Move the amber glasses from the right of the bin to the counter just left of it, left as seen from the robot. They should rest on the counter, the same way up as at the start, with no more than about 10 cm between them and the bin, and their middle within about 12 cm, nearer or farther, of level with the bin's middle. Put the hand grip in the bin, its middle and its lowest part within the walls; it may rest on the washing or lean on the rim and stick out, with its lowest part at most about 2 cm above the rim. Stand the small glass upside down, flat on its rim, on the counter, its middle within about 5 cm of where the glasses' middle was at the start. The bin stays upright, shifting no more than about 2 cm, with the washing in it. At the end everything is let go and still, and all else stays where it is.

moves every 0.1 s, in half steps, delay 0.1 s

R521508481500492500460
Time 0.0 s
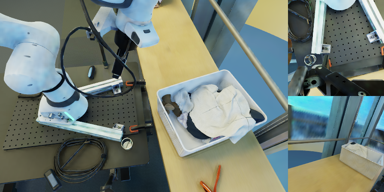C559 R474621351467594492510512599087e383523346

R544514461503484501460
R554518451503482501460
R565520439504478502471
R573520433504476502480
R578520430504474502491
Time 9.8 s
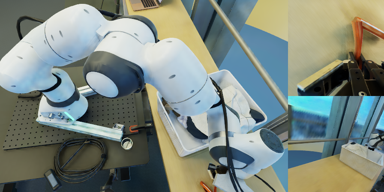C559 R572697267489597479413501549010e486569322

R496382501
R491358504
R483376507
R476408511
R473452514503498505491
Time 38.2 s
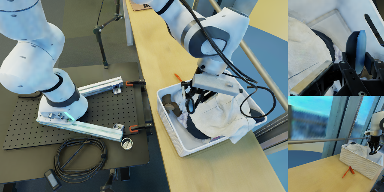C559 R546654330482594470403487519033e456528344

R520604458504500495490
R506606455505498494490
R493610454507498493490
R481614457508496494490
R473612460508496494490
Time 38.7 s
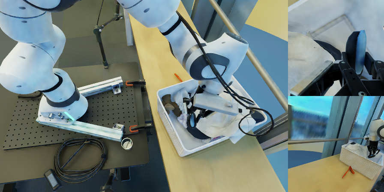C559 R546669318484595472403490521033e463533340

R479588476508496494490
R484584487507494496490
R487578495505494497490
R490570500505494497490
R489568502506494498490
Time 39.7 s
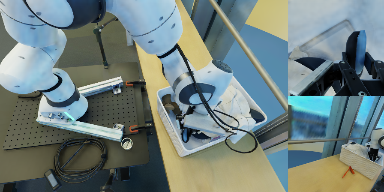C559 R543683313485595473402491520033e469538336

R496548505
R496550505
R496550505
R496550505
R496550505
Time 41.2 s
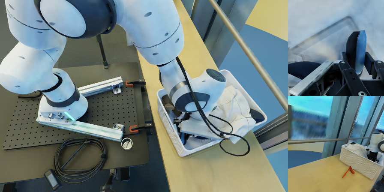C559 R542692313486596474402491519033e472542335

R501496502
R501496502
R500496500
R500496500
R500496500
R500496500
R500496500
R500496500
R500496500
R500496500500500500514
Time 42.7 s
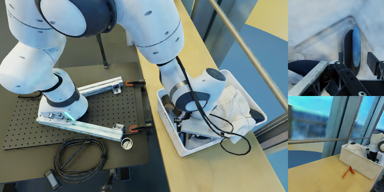C559 R543691313487596474402492518045e472541336

R493504500
R494504502
R494504502
R494504502
R494504502
R495464506
R498424511
R498390516499504503500
R493368519501506504500
R488366518500514507500
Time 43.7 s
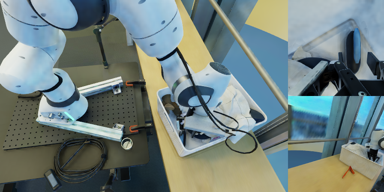C559 R546677313488595473403494521045e466536338

R483374514500522510500
R481388503497532514500
R484398498494542516500
R484414494492548517500
R483428492491552516500
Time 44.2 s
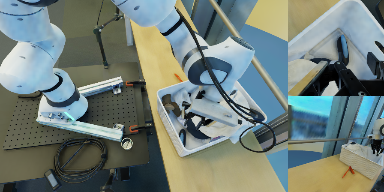C559 R543657312477593472408489539045e459530340

R473444489491554516500
R465456488490556517500
R455472487490558517524
R448484487488558515524
R436504488487556516521
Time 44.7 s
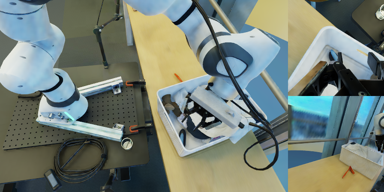C559 R535647308460588475430488570061e458530340

R428516486487556516512
R422526488487556516500
R414532488487556516500
R410536489487556516500
R407536491487558516500
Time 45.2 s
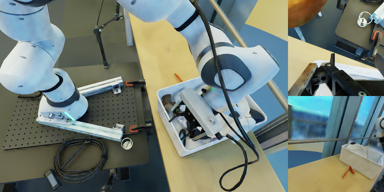C559 R521650303446582483458491590069e459530338

R410540491488558515500
R412544495490558517500
R416550494491558516500
R420556496494558516500
R424564498496560515500
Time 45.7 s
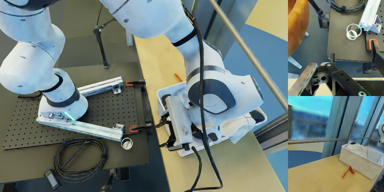C559 R507656300437577495489497599069e460532336

R427570499497560514500
R435572501499556513500
R448568502500550510500
R461564503500542507500
R477548506501530504500
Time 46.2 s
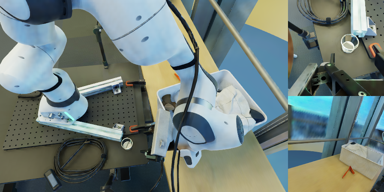C559 R495667299433572515521499598069e464535331

R483542507499526503500
R487536509499522503500
R487534509501522502500
R486532507501520502500
R486532505501518502500
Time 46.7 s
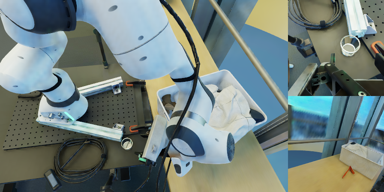C559 R492671299433571523533500594069e466537328

R486532505500518500500
R487530506500518500500
R490528507500516500500
R493522507501512502500
R496520508503510501500
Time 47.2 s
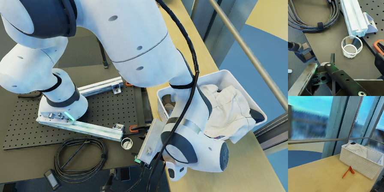C559 R490674298434571527539501592069e466538327

R498518508502508499500e500506483
R500516507502506499500
R501514509502506499500
R500514507
R501512509
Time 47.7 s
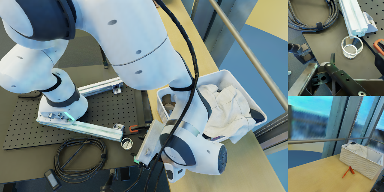C559 R489674298435571528540501591069e466539326

R501512509
R501512509
R500512507
R500512507
R499512506
R499510506
R499506503
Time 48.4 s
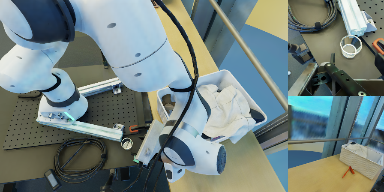C559 R489676299435571529542501591069e466539325

R502502503
hold
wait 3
R482520510
R462540516
R453548520
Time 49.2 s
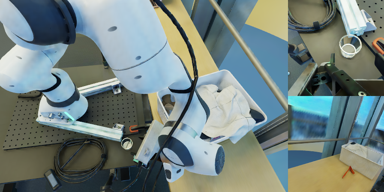C559 R488678300436571529542500591069e467539325

R450550522
R453546520
R462538519
R467532515
R476522511
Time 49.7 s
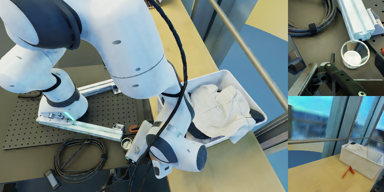C559 R480687303436571529542501591069e468541324

R484514508
R491506504
R497502502
hold
hold
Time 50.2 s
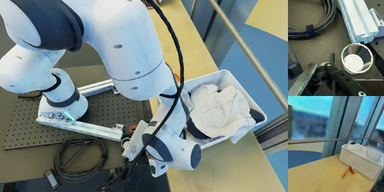C559 R478689304436571529542501591069e468541324

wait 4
R498498501502498499460
R498498501502498499460
R498498501502498499460
R498498501502498499460
R499498498502498499460
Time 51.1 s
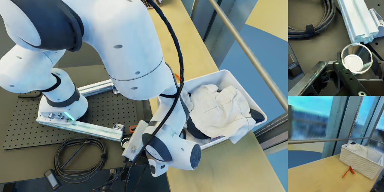C559 R478689304436571529542501591049e468541324

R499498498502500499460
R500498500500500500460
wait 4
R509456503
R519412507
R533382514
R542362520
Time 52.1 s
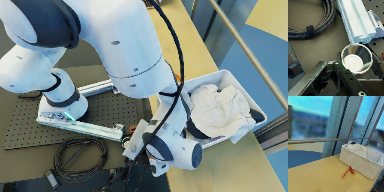C559 R481681305436571530542499591044e465538326

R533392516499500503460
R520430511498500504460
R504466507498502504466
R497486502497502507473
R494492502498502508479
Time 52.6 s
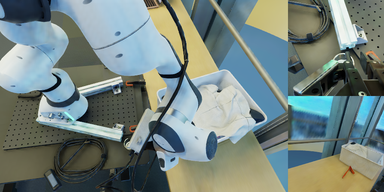C559 R485671307438572530541498591011e459532329

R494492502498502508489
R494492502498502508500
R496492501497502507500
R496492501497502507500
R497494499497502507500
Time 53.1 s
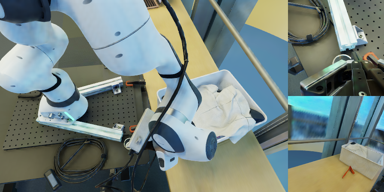C559 R484670307437572530542499591000e459532329

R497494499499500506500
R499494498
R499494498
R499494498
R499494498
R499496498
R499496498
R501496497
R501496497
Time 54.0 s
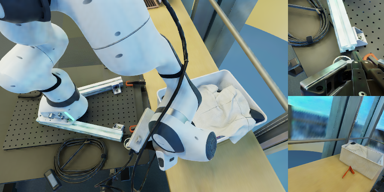C559 R484670307437571530542499591000e459532329

R503500493497502502540
R508504490496502501540
R510510483496504498540
R516518477495506496540
R518524473494508495540
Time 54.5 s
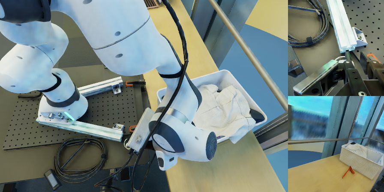C559 R484670307437571530543500590031e459532329

R522532468494508492537
R522534468494510492528
R525536469496510491519
R521538471496510491509
R519540475496510491500
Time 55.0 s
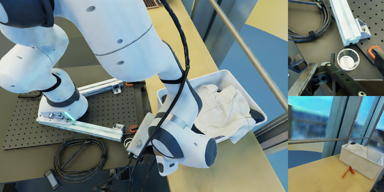C559 R486674303440574531547501589069e461534327

R505552487497508492500
R495556496498506494500
R485558503498504494500
R480554506
R481546508
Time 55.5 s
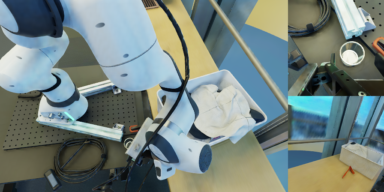C559 R484682302442575531549502587068e464537326

R489534505
R492528506501502494500
R493524504501502494500
R493524504501502494500
R492526506500500493500
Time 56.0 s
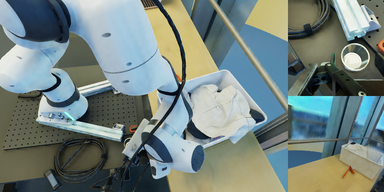C559 R482686303442575532550502587068e465538325

R493522504500500493500
R495522503500500493500
R496520505501500494500
R499516503501500494500
R501514502501500494500
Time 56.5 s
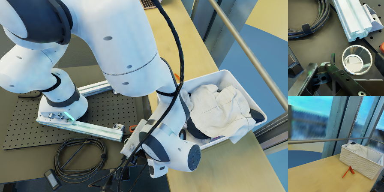C559 R481687304442575531549502587068e465538325

R503514501500500493500
R503512501500500493500
R503512501501500494500
R501512502501500494500
R501512502501500494500
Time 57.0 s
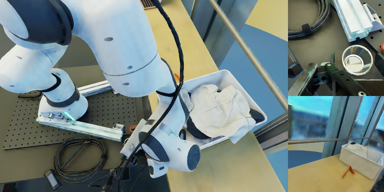C559 R481687304442575531549502587068e466538325

R501510502501500494500
R503510501501500494460
R503510501501500494460
R503510501501500494460
R503510501501500494460
R503510501501500494460
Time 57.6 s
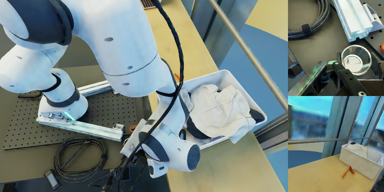C559 R481687304442575531549502587049e466538325

R503510501501500494460
R503510501501500494460
R503510501501500494490
R503510501
R503510501
R503510501
R503510501
R503510501
R503510501
R503510501
R503510501
R503510501
R503510501
R503510501
R503510501
R503510501
R503510501
R503510501
R503510501
R503500501
R503488501
R504448507
R505408511
R506376520
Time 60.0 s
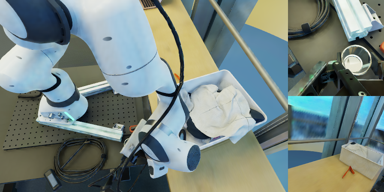C559 R482684304443576532550501587049e462535326

R502356528
R494384523
R487422516
R482456510
R479478505497500507490
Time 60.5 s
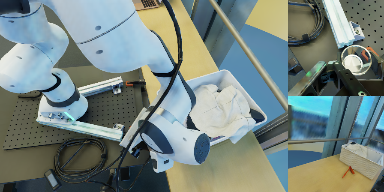C559 R484670307446578533550497587049e454529329

R479484502496500508490
R483484500496500508490
R486484497495498506490
R488482496496498505490
R491482497496498505490
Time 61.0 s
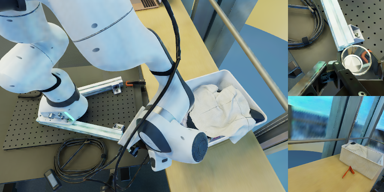C559 R483670308446577533550498587049e453528330

R491482497496498505490
R491482497496498505490
R491482497496498505490
R491482497496498505490
R491482497496500505490
R492484498
R494488499
R494492499
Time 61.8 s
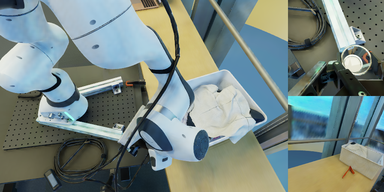C559 R483668307445577532550500587049e452528330

R494496499
R494496499
R496498501
R497498499
R497498499
R497498499
R497498499
R497498499
R497498499
hold
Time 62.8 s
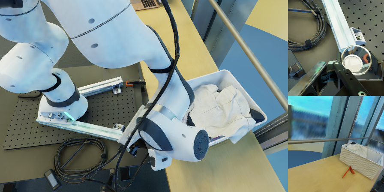C559 R482668307444576532550500587049e452527331

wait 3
R508486526502492499490
R513472551506484498490
R518466563506480498490
R522460575508476494490
R522456579508476494490
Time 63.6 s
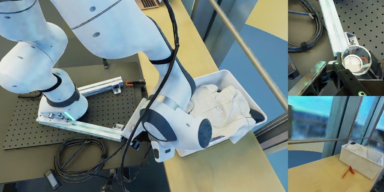C559 R485663316441576528541498591049e449525334

R521456580511476495490
R520454583511474495490
R522456586513474494490
R523456588514474493490
R526460591516474492490
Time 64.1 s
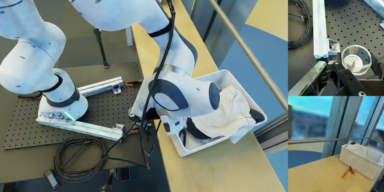C559 R488655329438576522528495596049e445523339

R525462594519472492490
R525466590520474491490
R526474591524472489490
R530482594525470488490
R531492595530466484490
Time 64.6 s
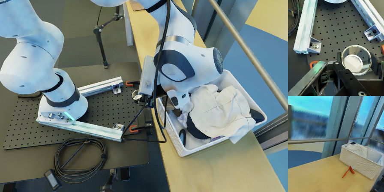C559 R491649347439577516508485599049e440521344

R531500600531464481490
R533514598534464479490
R536524596536464475490
R535536595540462473490
R534544593540462470490
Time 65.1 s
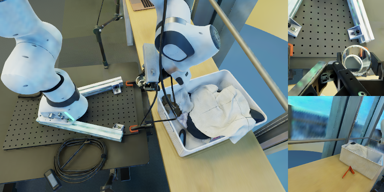C559 R495649362443580516485470594049e439520347

R531550592540462470490
R532554594540462470490
R532556594541462472490
R534558596541462472490
R535558595541462472490
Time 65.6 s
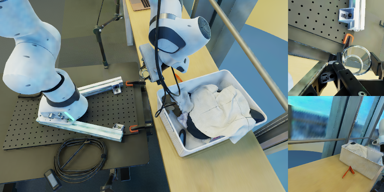C559 R498657380452585522455455577049e441521350

R535558595541462472490
R535558595541460472490
R535558595541460472490
R538558595540462470490
R540556594540462470490
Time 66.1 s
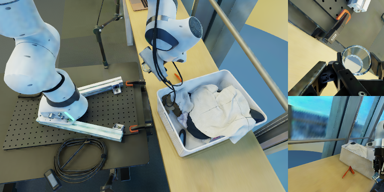C559 R501664394458586530434449555049e446523353

R543554592540462470490
R546554589540462470490
R554552587541464467490
R558550586541464467490
R562550584541464467490
